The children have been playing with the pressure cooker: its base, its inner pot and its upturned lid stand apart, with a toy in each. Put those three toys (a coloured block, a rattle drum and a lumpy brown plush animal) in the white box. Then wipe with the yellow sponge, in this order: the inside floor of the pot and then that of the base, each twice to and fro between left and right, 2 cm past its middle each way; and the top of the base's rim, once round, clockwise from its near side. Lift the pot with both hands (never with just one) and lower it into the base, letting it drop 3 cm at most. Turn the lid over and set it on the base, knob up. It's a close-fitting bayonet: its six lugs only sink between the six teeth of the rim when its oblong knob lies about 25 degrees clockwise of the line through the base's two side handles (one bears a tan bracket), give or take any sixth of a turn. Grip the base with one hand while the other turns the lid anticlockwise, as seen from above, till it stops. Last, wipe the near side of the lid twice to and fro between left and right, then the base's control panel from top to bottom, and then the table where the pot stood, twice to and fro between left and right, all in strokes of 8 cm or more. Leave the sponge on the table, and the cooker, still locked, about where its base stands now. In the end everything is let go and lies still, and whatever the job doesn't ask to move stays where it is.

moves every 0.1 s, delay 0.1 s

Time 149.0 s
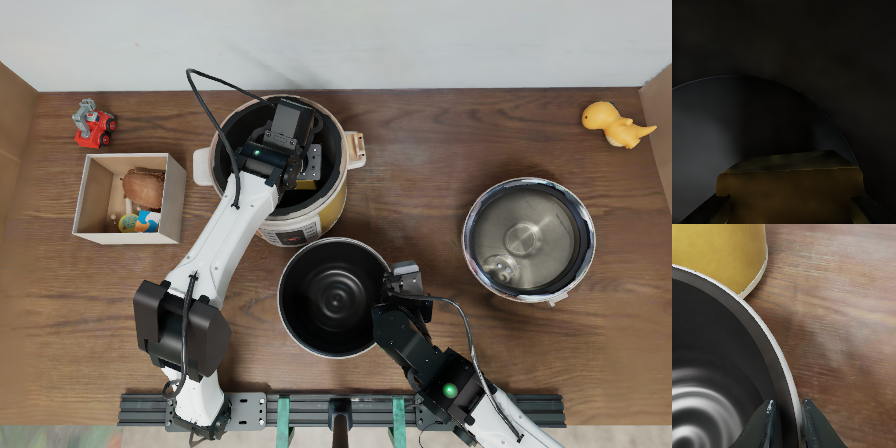C574 R524679277483557581598503518014 L483681338512586549599492489046

L500518495496501501490
L500515496496501500490
L501510498
L501505499
hold
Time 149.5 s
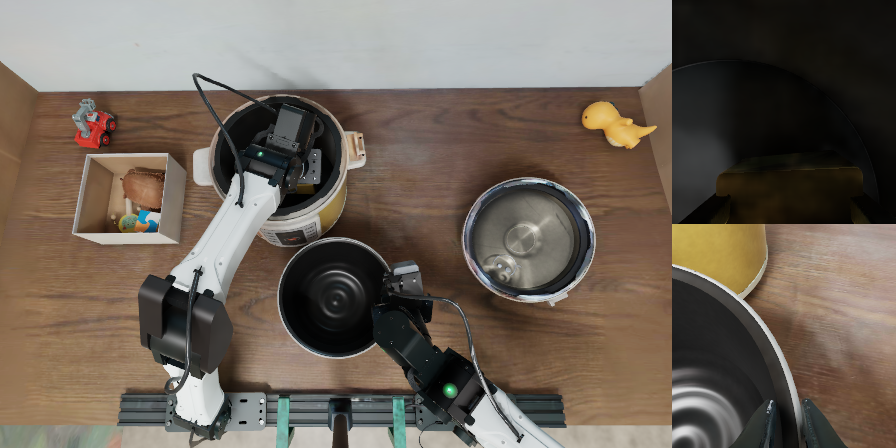C574 R524679277483557581598503518014 L483686337511588546599492490046

hold
hold
hold
hold
hold
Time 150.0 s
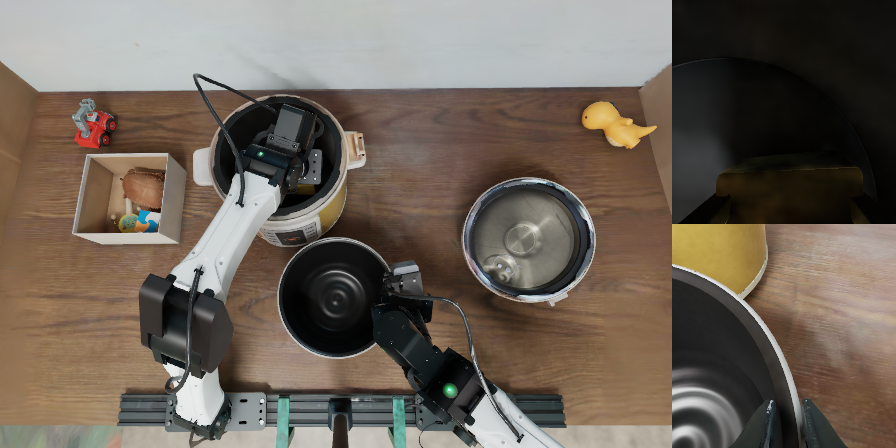C574 R524679277483557581598503518014 L483686337512588545599492489046

hold
L499509499498500501490
L499519499497500502490
L498524498495501503490
L497525498495501504490
L484508502499501505490
L471495504502501508490
